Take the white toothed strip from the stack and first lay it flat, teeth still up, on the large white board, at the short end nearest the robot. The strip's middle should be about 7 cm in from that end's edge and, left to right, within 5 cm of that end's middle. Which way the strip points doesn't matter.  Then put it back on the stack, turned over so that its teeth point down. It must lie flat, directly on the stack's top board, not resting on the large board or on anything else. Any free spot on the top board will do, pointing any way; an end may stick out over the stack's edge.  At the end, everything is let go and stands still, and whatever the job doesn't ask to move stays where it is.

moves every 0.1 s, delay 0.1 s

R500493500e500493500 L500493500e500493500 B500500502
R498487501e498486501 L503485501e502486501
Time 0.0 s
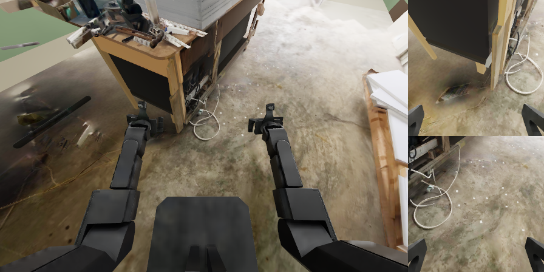C560 R574629350510553584599485498099e579606232 L437628349491551585599514501099e432606231

R498480501e498480501 L503478501e502480501
R498474500e499474500 L502472501e502474501
R498470500e499469500 L502468501e502469501
R498466500e499465500 L502464501e501465501
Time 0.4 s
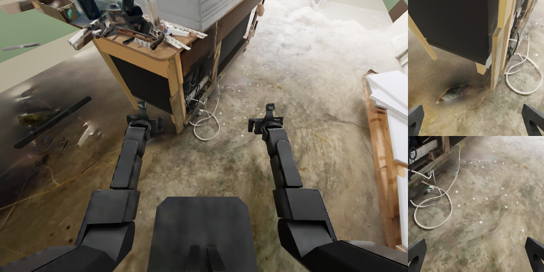C560 R574629350510553584599485498099e579606232 L437628349491552585599514501099e432606231

R499462500e498462500 L503461502e502462501
R498459501e498458500 L502456503e502458501
R499459501e498454500 L502455502e502454500
R499459501e498450500 L502455502e502450500
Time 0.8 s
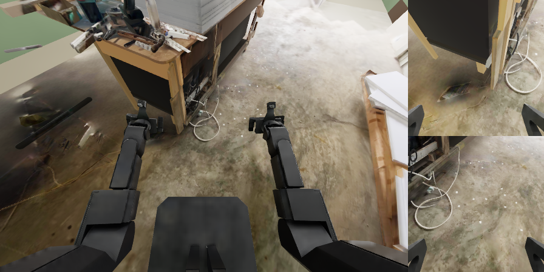C560 R574626349511554584599485497099e579606232 L437626349491553584599515502099e431606231

R498459501e497446500 L502455502e503446500
R497460501e495443499 L503455502e505443500
R497459502e494439499 L503455503e506439500
R498459502e494435499 L503454503e506435500
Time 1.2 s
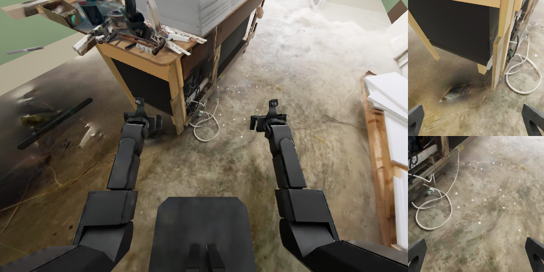C560 R574622349511554583599485497099e580606232 L437622348491553584599515502099e430606231

R498464503e493438499 L503461504e507438499
R498470503e491442499 L503466504e509442499
R497469503e490438499 L504465504e510438499
R498472502e490441499 L503469503e510441499
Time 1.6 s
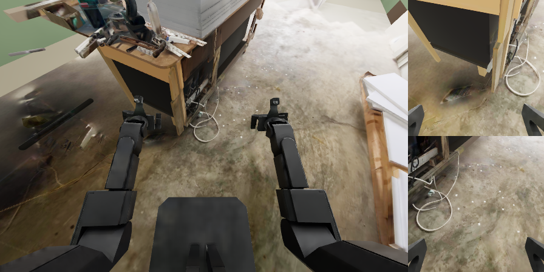C560 R575621349511553584599485497099e581605232 L437621348491553585599515502099e430605231

R498468502e490437499 L503465504e510437499
R498471502e490440499 L503468503e510440499
R498467503e490436499 L503463504e510436499
R498470503e490439499 L503467504e510439499
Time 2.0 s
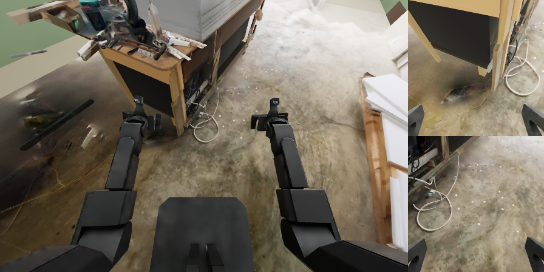C560 R575621349511554584599485497099e581605232 L437621348491553584599515502099e430605231

R498473503e490442499 L503469504e510442499
R498469503e490438499 L503465504e510438499
R498472502e490441499 L503469503e510441499
R498467503e490437499 L503465504e510437499
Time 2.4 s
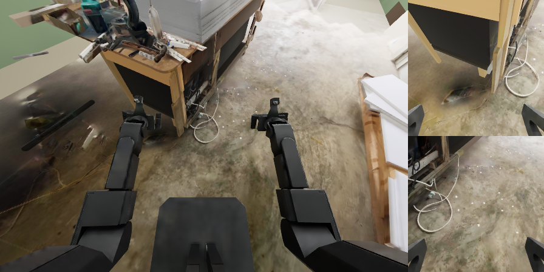C560 R575621349511553584599485497099e581605232 L437621348491553585599515502099e430605231

R498471502e490440499 L503468503e510440499
R498467503e490436499 L503464504e510436499
R498470503e490439499 L503467504e510439499
R498473503e490442499 L504469504e510442499
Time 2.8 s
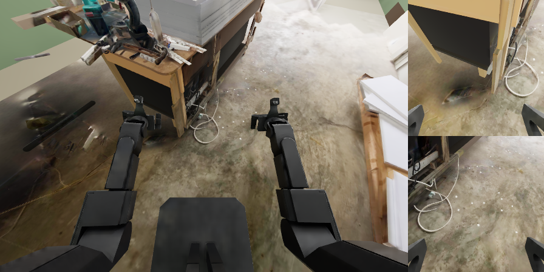C560 R575621349511554583599485497099e581605232 L437621348491553584599515502099e430605231

R498469503e490438499 L503465504e510438499
R498472502e490441499 L503469503e510441499
R498467503e490437499 L503465503e510437499
R498471502e490440499 L503468503e510440499
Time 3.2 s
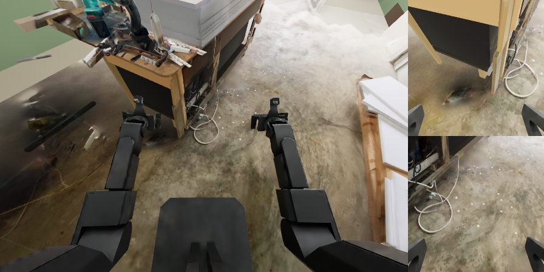C560 R575621349511554584599485497099e581605232 L437621348491553584599515502099e430605231

R498467503e490436499 L503464504e510436499
R498470503e490439499 L503467504e510439499
R498473503e490442499 L503470504e510442499
R498469503e490438499 L503466504e510438499
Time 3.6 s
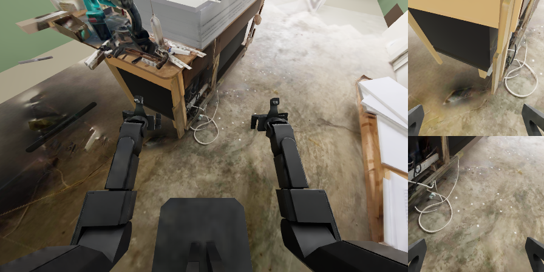C560 R575621349511553584599485497099e581605232 L437621349491552585599515502099e430605231

R498472502e490441499 L503469503e510441499
R498467503e490437499 L503465503e510437499
R498472502e490440499 L503468503e510440499
R498471503e490440499 L503468504e510440499
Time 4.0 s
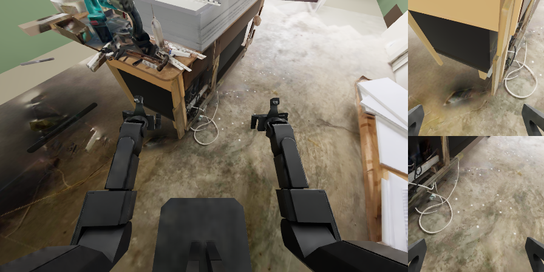C560 R575621349511554584599485497099e581605232 L437621348491553584599515502099e430605231

R498475502e490443499 L503471504e510443499
R498477502e490446499 L503474503e510446499
R498479502e490449499 L503476503e510449499
R498483501e491452499 L502480502e509452499
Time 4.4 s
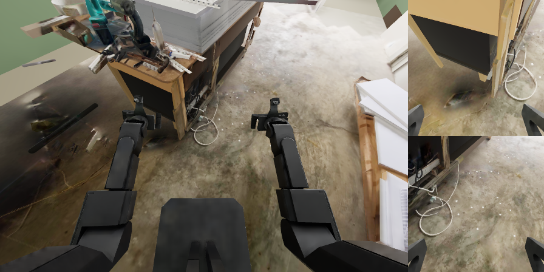C560 R575621349510552585599485497099e581605232 L437620349491551586599515502099e430605231

R499484501e492455499 L501483502e509455499
R500484500e492457499 L501483501e508457499
R500483500e493460499 L502483501e508460499
R498483500e493463499 L503482501e508463500
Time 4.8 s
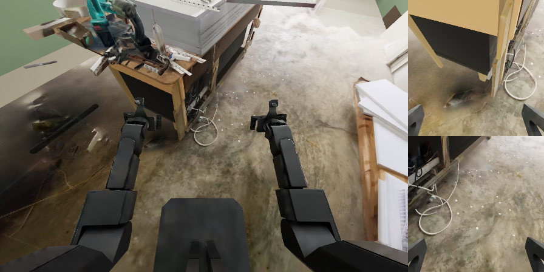C560 R575624349510553584599484498099e580605232 L437624349491551585599515501099e430606231

R498483500e493466499 L503483501e507466499
R499484500e494469499 L501482501e505468499
R501483500e496471499 L500482500e503471499
R502483500e498474499 L500482500e502474499
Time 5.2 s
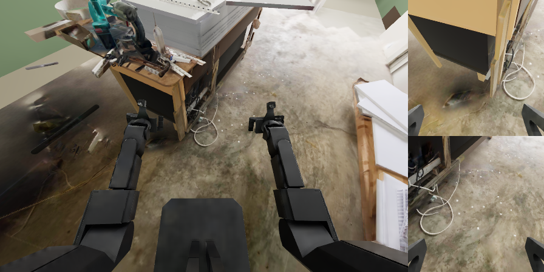C560 R574627350510553584599485498099e579606232 L438627349492552585599514501099e431606231

R501483500e498477499 L499483500e502477500
R500484499e498480499 L499484500e501480499
R500485500e499482499 L499485500e501482499
R500487500e500485500 L499487500e501485499
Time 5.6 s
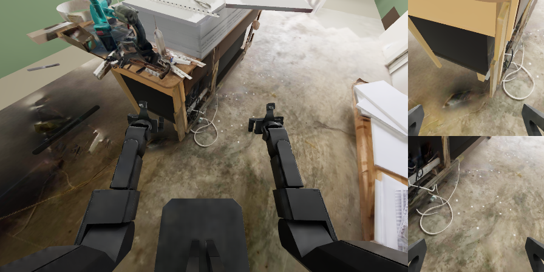C560 R574628350510553584599485498099e579606232 L438628349492552585599514500099e431606231

R500490500e500488500 L499490500e501488499
R499493500 L499493500
R499496500 L499496500
R499498500 L499498500
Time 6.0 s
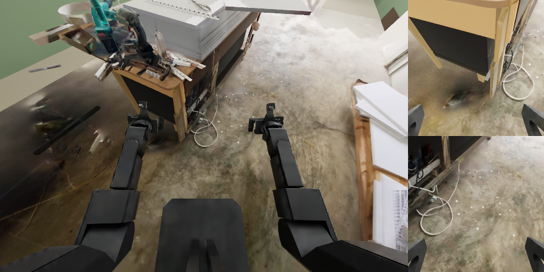C560 R574628350510553584599485498099e579606232 L438628349492552585599514500099e431606231

hold
hold
hold
hold
hold
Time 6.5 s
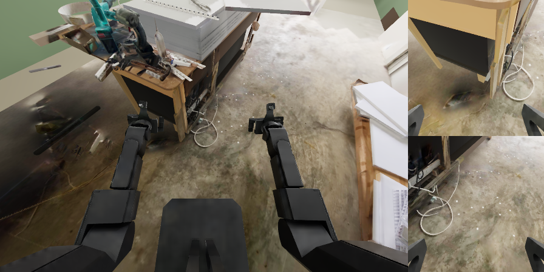C560 R574628350510553584599485498099e579606232 L438628349492552585599514501099e432606231

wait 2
R500496500500498497500 L499496500500502503500
R500493499501497495500 L499491500500503506500
R502485499502493488500 L497478500500507513500
R501478498503489483500 L495465500501511518500
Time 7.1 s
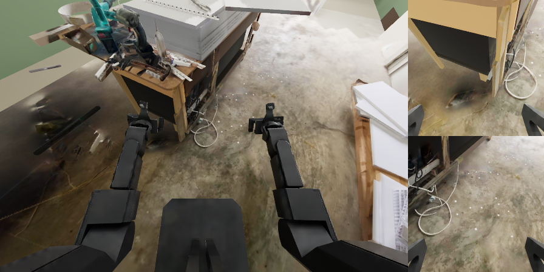C560 R574627350511552585598478501099e581605232 L438628349491554584598521497099e428605232

R505470495503487478494 L492450502503514523494
R505469493503486475494 L492445503504516526494
R501469492503485474494 L494443504504517526494
R501470492503486474500 L492443503504516527500
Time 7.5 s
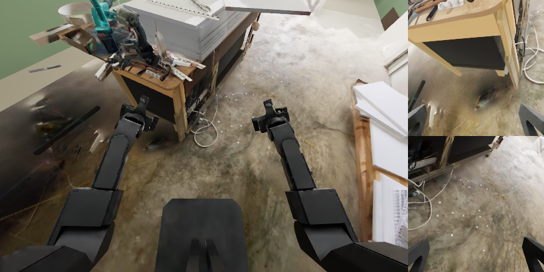C560 R576615349511544589583447516093e593601232 L433613349491551585583552478092e415599234

R500469492502486474495 L492445501503515527495
R500469492501487474500 L493447500502515526500
R500467494502487474495 L491448499502515526495
R500464496502487474500 L489449498501515527500
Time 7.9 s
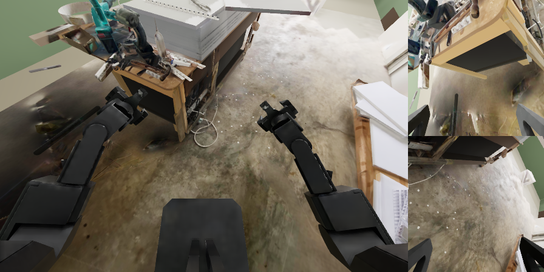C560 R577606346511540591555421528087e606593233 L428597349490549587554576464086e398587239

R500461498501487474495 L488450496500515528494
R500456500502487474500 L488450495500515528500
R500456500502487473495 L486451493500514527494
R499460498500487474500 L486453492498514527500
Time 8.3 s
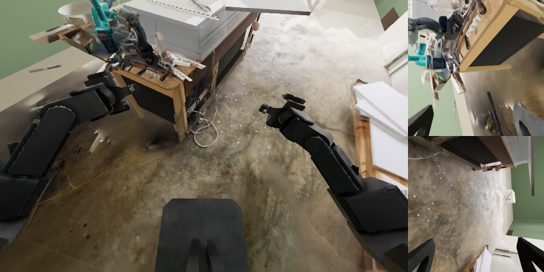C560 R578595344510539592517409537081e618582238 L421581347488548587515588454079e384570243

R499460498499487474494 L485455489496514527494
R500458498499488474500 L483453488496514527500
R500458498498487474495 L482457485494514526494
R499459497497486475500 L481459483493514526500
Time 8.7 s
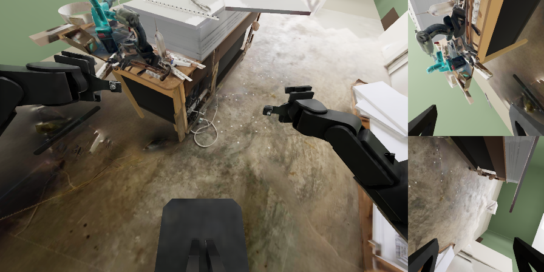C560 R578583343509542590476413543074e627568246 L413566343485551585473580447071e373550245

R501460497496486475495 L479460480492514526494
R501461497495487475500 L476461478491513526500
R500462497493486477495 L475463474488512524494
R499463497492485478500 L475466471486513522500
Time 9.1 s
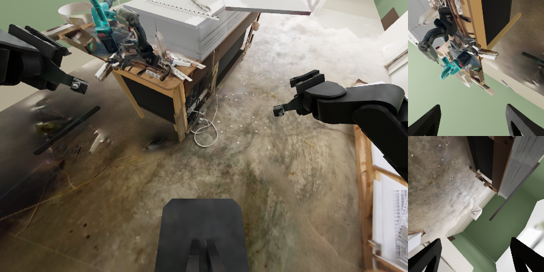C560 R579572342508549587441432544068e633552255 L403552336483560578440557444064e367529241

R502463497492485478495 L472468466485513520493e492440470
R503464497492485478500 L470474458482512518495
R504466496491485479500 L469481453480507512493
R505467495490485479500 L471487451479503505500
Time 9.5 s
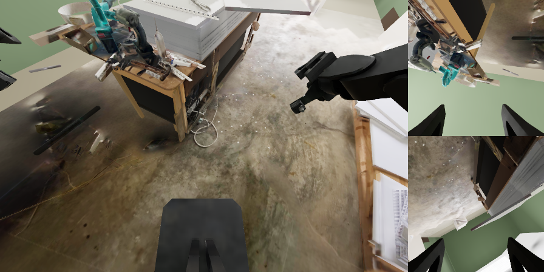C560 R578560341504561579416459535063e635529263 L390539322479573565421527445055e365512231

R506470494489484480495e500416502 L472491456484496499494
R507472493488484482495e497419495 L472494459487490493500
R511473493487484482494 L478496472491491494500
R511474494486484484500 L482496481495491495500
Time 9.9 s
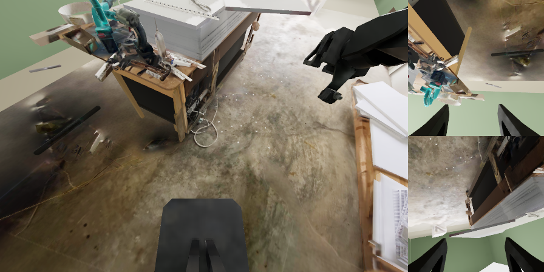C560 R578549338501573568402487515057e634501264 L381536308480584549426520436049e364508222

R512473495484488488495 L490499490497495498500
R513470498483492491500 L494499495
R510467501484495496495 L495500496
R507467502484498499500 L496500496
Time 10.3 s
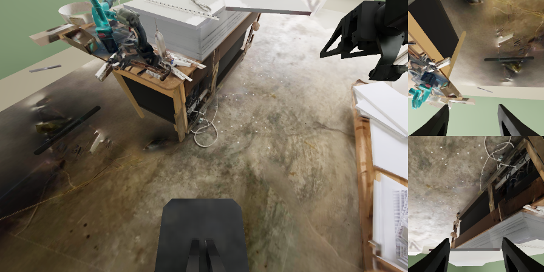C560 R580540334500589546400501499051e631485260 L380536306480586547428519433049e364508220

R507475503489501501500 L496500496
R506481505493503501500e496493501 L496500496
R504491502496502501500e499499501 L497500497
R501493505 L499501498
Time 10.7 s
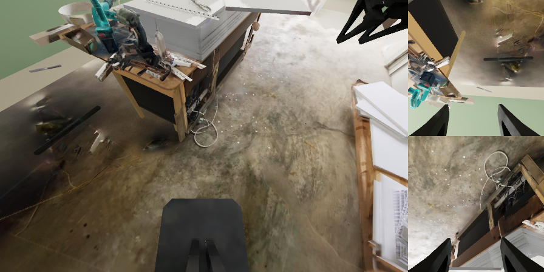C560 R582533334500594534400500500049e629479260 L379535306479586547429519432049e364508220

hold
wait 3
B505499499
B510497498
B514496498
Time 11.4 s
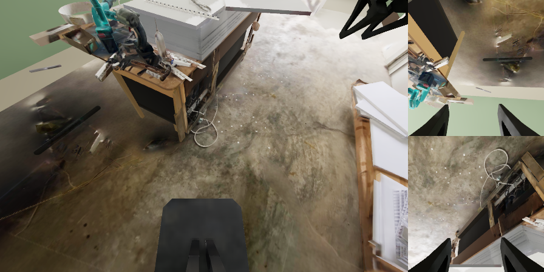C560 R582532335500594534400500500049e629479260 L379536306479586546429519432049e365508220

B518495498
B519494498
B520493498
B519493497
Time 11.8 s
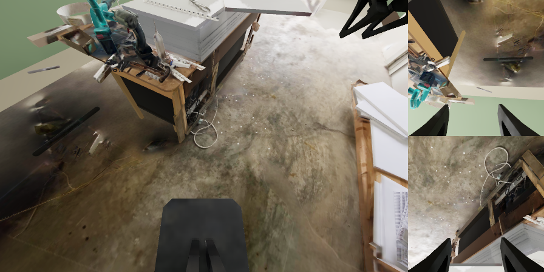C560 R582532335500594534400500500049e629479259 L379536305479586546429519432049e365508219

B519493497
B519493497
B519493497
B520493498
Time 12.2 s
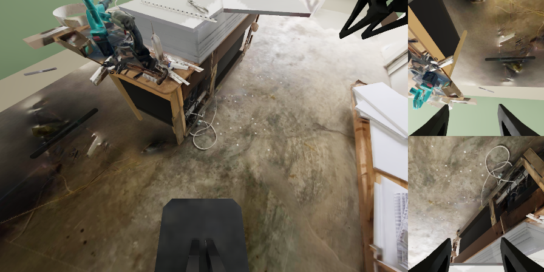C560 R582532335500594534400500500049e629479260 L379536305479586546429519432049e364508219

B520493498
B520493498
B520493497
B519493497
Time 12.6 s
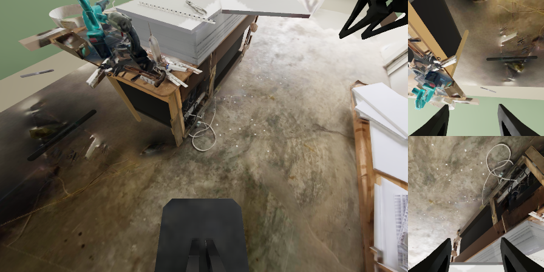C560 R582533335500594534400500500049e629479259 L379536305479586546429519432049e364508219

B519493497
B519493497
B519493498
B519493498
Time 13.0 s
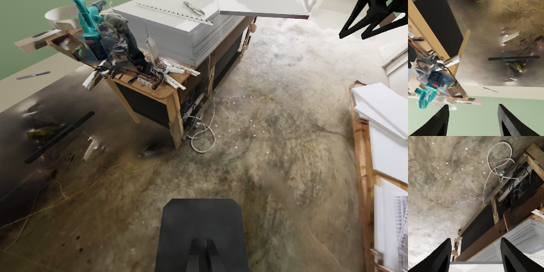C560 R582533335500594534400500500049e629479260 L379536305479586546429519432049e364508219

B519493497
B519493497
B519493497
B519493497
